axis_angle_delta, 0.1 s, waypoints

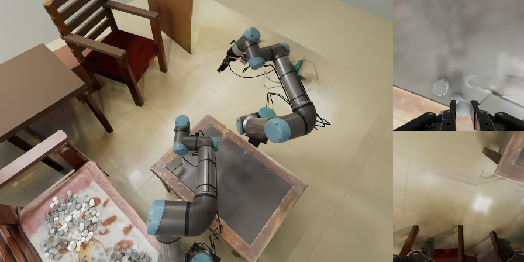R 380 -533 428, 48 1 -88, -3 100 -1, 88. L 377 -40 165, 0 1 -100, -12 99 1, 23. Camera 51 436 1373, 23 -44 -87, -89 -46 0

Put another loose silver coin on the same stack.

left position: -0.1 -0.4 0.2; rotation: -0.81 -0.48 -0.34 0.6; gripper: 0.0
